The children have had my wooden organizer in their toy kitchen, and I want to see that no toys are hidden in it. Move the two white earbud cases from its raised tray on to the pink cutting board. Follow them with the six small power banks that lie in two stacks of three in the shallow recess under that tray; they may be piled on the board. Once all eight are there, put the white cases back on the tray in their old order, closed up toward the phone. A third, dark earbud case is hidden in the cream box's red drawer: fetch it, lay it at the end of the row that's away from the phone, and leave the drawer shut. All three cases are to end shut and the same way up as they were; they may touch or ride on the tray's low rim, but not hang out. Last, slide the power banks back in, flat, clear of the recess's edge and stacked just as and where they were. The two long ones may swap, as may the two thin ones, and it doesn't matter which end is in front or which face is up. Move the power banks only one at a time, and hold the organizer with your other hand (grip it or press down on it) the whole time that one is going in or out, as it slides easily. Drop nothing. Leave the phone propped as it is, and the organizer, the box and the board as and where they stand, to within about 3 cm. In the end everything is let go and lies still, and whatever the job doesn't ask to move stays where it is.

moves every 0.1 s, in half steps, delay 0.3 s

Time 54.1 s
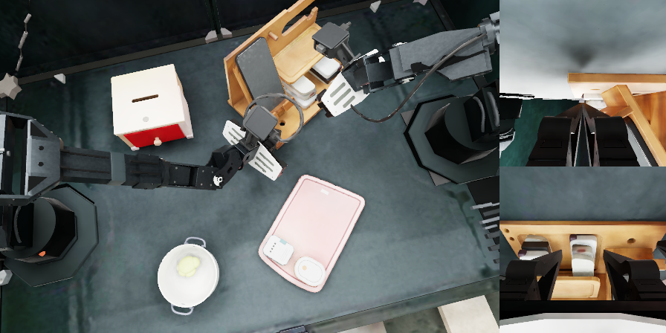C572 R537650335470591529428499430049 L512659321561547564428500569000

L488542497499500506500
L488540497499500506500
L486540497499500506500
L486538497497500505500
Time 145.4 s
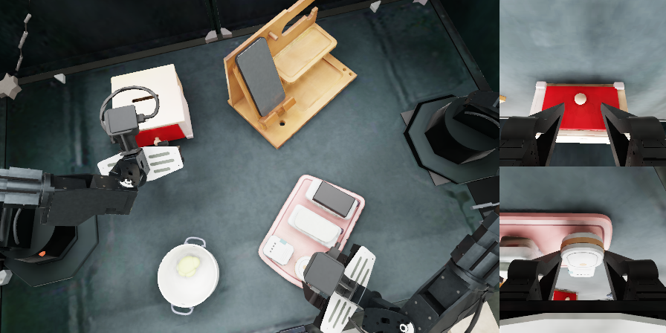C572 R523660246447579531448499414047 L442655310488574567402503480044

R515452555
R516472568502504500490
R518482575501504502490
R517486572
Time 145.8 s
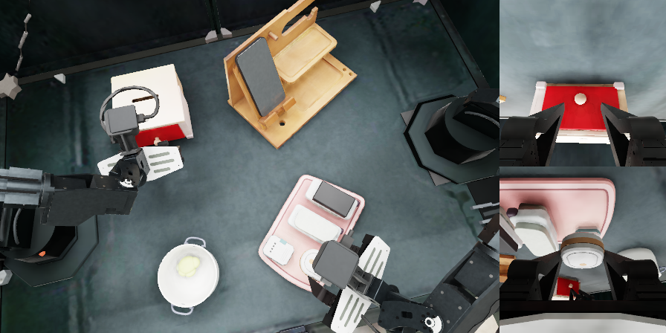C572 R525648250447579531448498415047 L442655310488574567402503480044

R516486574499506504490
R517488579499506504490
R516488574499506504490
R516490576
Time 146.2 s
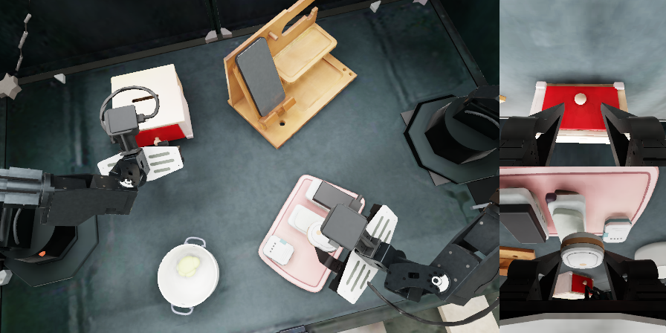C572 R529646263448579533446500416047 L442655310488574567402503480044

R519492579500504502490
R516492574500506502490
R516492574
R517496579502504500490
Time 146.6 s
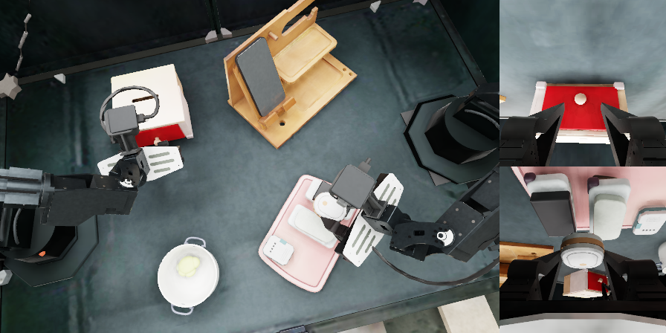C572 R532645276449579534443499418047 L442655310488574567402503480044

R516496574
R512496575502504500490
R509496579502504500490
R505496578502504500490
